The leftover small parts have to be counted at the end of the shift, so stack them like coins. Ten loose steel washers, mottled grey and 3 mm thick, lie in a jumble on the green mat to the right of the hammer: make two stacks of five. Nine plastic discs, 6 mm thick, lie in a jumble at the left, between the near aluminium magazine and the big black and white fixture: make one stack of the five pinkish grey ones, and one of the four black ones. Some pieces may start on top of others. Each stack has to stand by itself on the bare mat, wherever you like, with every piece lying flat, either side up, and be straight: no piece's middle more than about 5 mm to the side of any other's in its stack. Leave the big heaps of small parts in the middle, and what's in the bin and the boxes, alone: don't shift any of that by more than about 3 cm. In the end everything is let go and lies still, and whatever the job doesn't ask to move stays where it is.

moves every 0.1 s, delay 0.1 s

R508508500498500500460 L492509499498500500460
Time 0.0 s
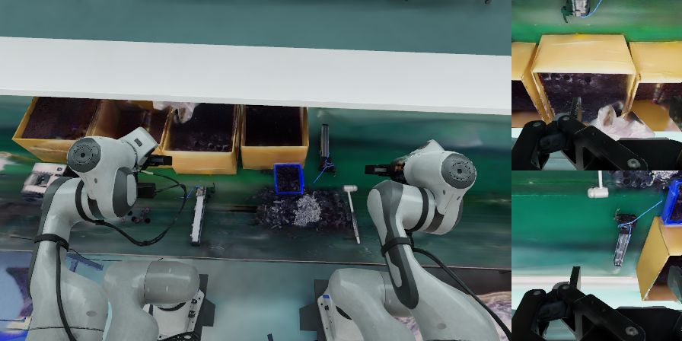C561 R595700363502588548400500504087e574654215 L416698368505588548400504503088e422656219

R517516500495500500460 L484518498496500500460
R532532501491500500460 L470537497492500501460
R540541503490500500460 L463548497490501502460
R545548504489500500464 L459555497489501502462
R544547503489500500474 L460553497489500501471
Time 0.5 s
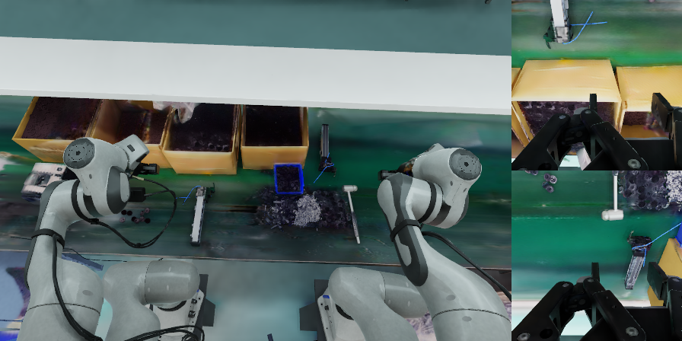C561 R611717363501594534400500504043e576645227 L401718366503594534400503503049e422649227

R543546502489499500484 L460553496489500501480
R543546503489499500495 L460554497489500501489
R543547503489500500500 L460554497489501501500
R543547504488500500500 L459553498489501502500
R543546503489500500500 L459552498489500502500
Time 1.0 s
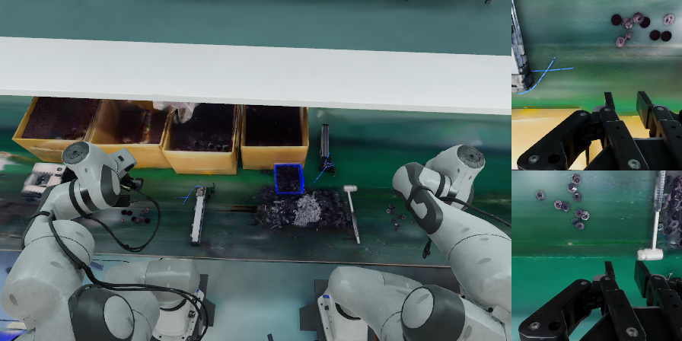C561 R633742363501599513400500504026e583632255 L381746363502599513400501503029e419634252

R543545503489500500500 L460552498489500501500
R533533503492499501500 L469539499491501501500
R524522504494499501500 L477525500494501500500
R510507503 L491508500
R503502500 L496502499
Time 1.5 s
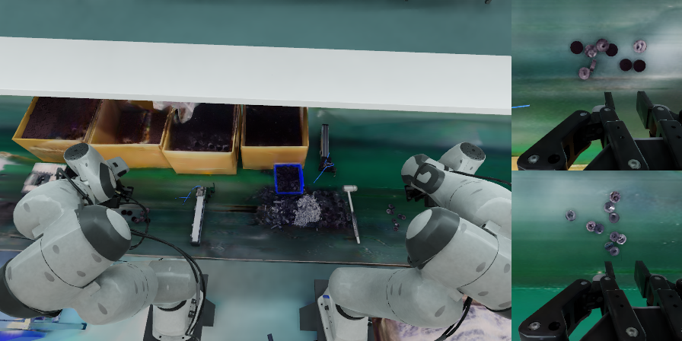C561 R648758363500600500400500503026e589629280 L366764362500600499400500503029e414629278

R498499500
hold
hold
hold
hold
R499509498500496500500 L508511499500503500474
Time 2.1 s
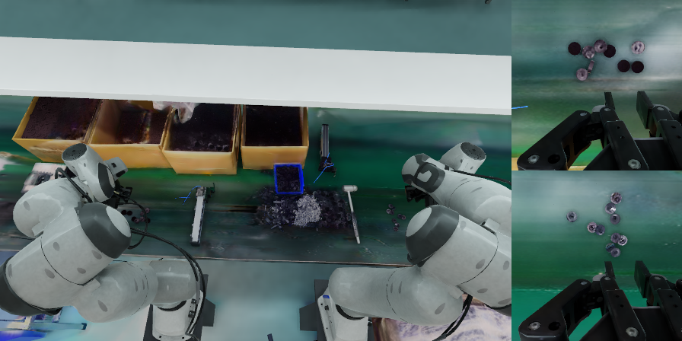C561 R647758363500600500400500503026e590629283 L366764362500600500400500504029e414629281

R499519495500491500500 L514523497500507500474
R499541491500483500500 L525545494501513500476
R498554489500478500500 L530559493501517500486
R498561489501477499500 L526550494501514501495
R498558490501477499500 L517534498501510501500
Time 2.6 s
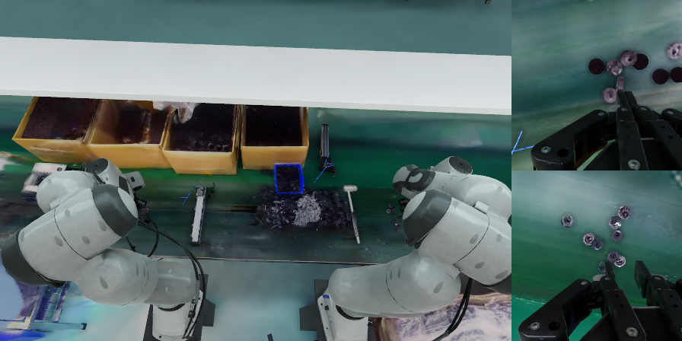C561 R646778358500600499404500471026e592631293 L379785358500600499403500526002e414630293

R498543492501482500500 L506514501501505500500
R499530495501488501500 L499510500
R500510499501494500500 L497508501
R501503500 L499508502
R499500501 L499508501
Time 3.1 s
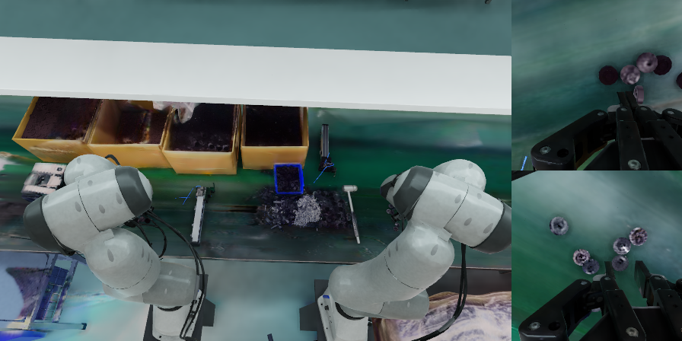C561 R645791356500600500412500453026e593636307 L380791358500600500405500530003e417632305

L499508501
L496505501
L495503502
L491501503
L491501503
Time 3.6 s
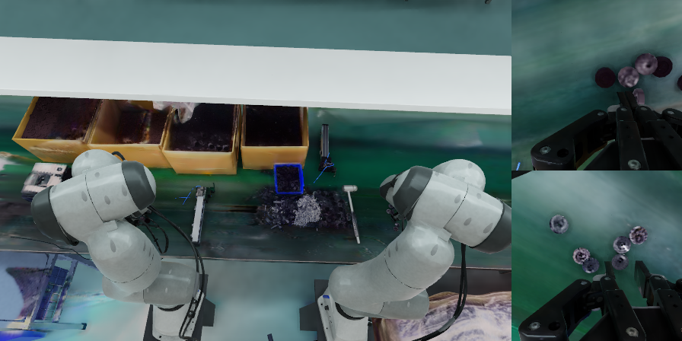C561 R645791356500600500412500453026e593636307 L379793359500600501405500530003e417634309

L490501503
L491501503
L494497502
L498494501
L495479505499500500526
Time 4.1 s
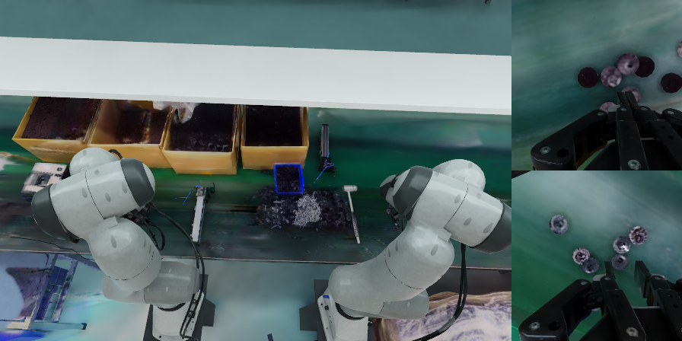C561 R645791356500600500412500453026e593636307 L375792360500600500405500530003e416634308

L490466508499500500526
L492474506499500499524
L497493499500500500515
L501506499500500501506
L501503501
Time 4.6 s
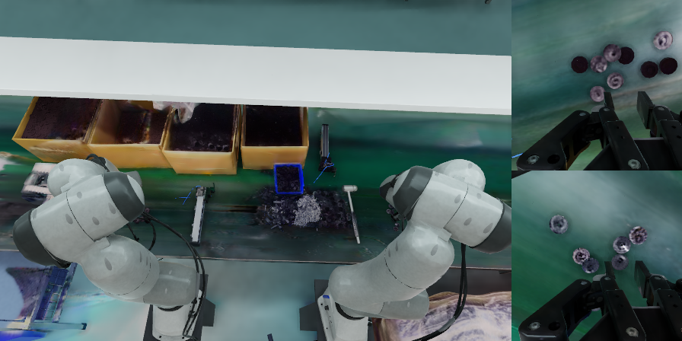C561 R645791356500600500412500453026e593636307 L373784362500600500405500530029e415631299

hold
hold
hold
hold
R501506499 L491503495500492500500
R501511499 L483506491500485500500
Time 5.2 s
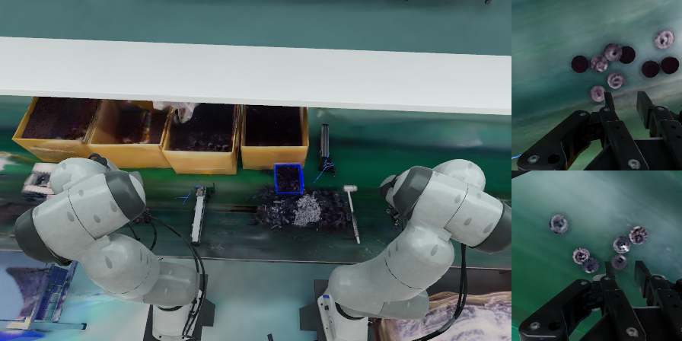C561 R645791355500600500412500453026e594637308 L372783361500600500403500525029e414632301

R502513500 L469513483500475500500
R501510502 L463517479500467500500
R501505502 L467515482499472500500
R501504500 L477510489500481500500
R501504500 L491504498500491500500
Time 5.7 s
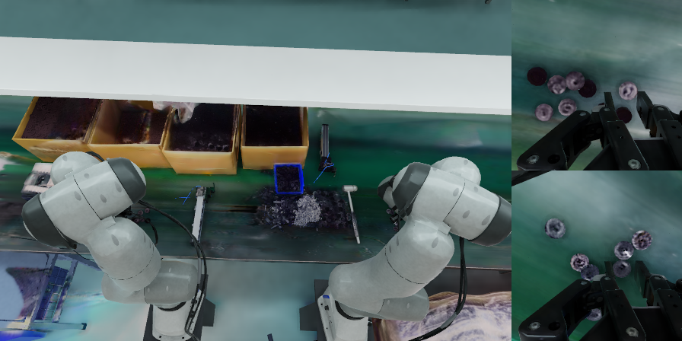C561 R645795355500600500412500453026e595638311 L356790353500600500402500479029e413634309

R500503501 L497502498
R501502501
R501502501
R501502501
R501502501
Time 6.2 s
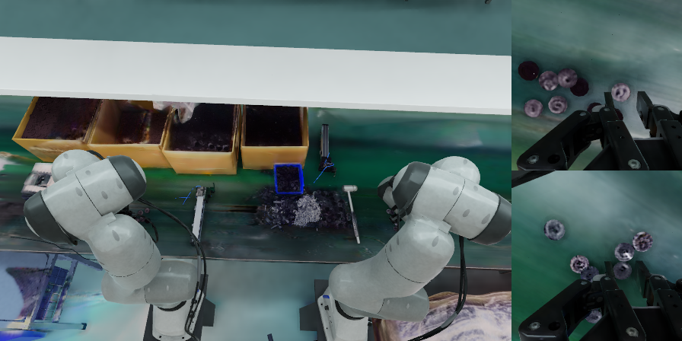C561 R645796355500600500412500453026e595639312 L356790352500600500403500478029e412635310

hold
hold
hold
R500500500 L500507500
L500513500
R500500500500500501473 L500515500
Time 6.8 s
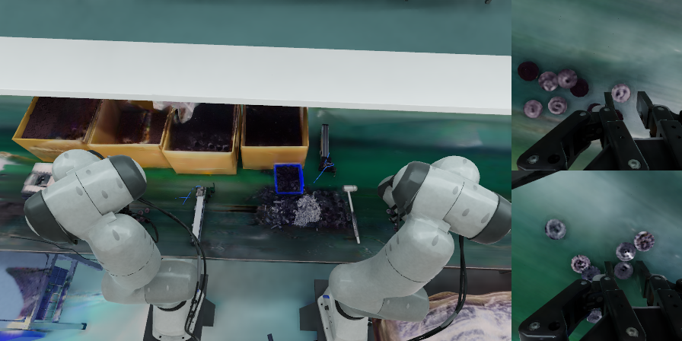C561 R646796355500600500412501453027e595639312 L356792352500600499403500477029e412636312

R500500500500500501473 L499511502
R500500500500500500477 L499505502
R499500499499500500481 L499504500
R499497499499500500481 L500503500500500500471
R499494499500500500481 L500502501501500500471
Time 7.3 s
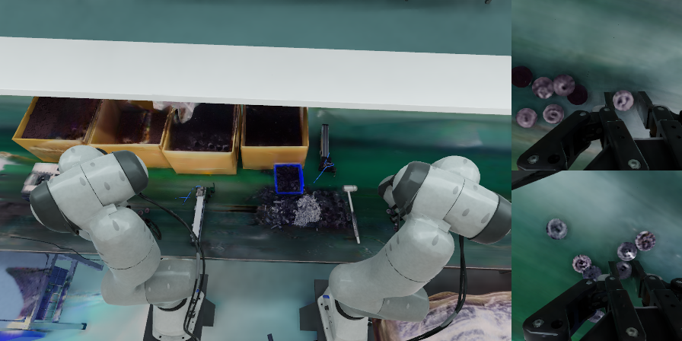C561 R646796356500600500412500453019e595638311 L356795352500600499403500477027e411638316

R503487499 L499501501501500500473
R508481499 L500501500500500500480
R529486497 L500497500500500500480
R547495496 L500494500500500500480
R548501496 L509486504500496500490
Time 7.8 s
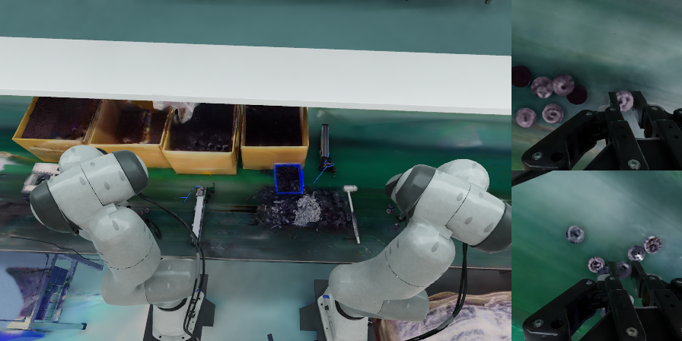C561 R657791354501600500412501453019e596638309 L355794352500600500403500477020e412637314

R534500499 L518481507500492500490
R511497503 L533487515500488500490
R503497501 L539496516500484500490
R498498500 L533501515499486500490
R499498501 L523500512500490500490
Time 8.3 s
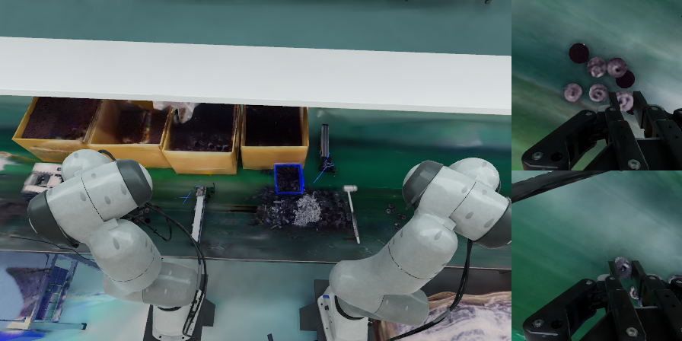C561 R665792354500600500412500453019e601640312 L371790359500600500410500456020e416634308

R500498500 L508499504500495500490
R500498500 L503499500
R500498500
hold
hold
